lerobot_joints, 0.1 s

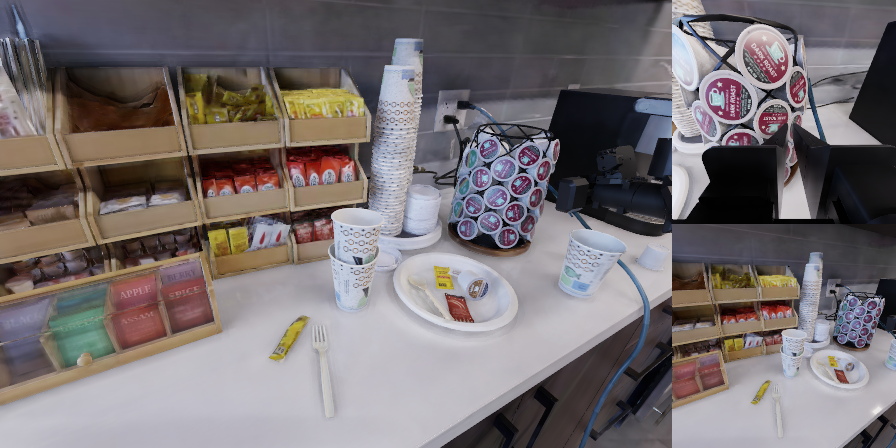R joints -28 103 54 37 -23 -4, 481 -178 174, 98 -8 -18, -8 -100 0, 5. Camera 99 537 417, 80 -38 -47, -43 -90 2
{"j1.pos": -27.8, "j2.pos": 102.9, "j3.pos": 54.4, "j4.pos": 37.4, "j5.pos": -22.6, "j6.pos": -4.4, "grip.pos": 6}

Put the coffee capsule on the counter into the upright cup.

{"j1.pos": -28.5, "j2.pos": 101.7, "j3.pos": 53.3, "j4.pos": 37.3, "j5.pos": -23.4, "j6.pos": -4.5, "grip.pos": 16}
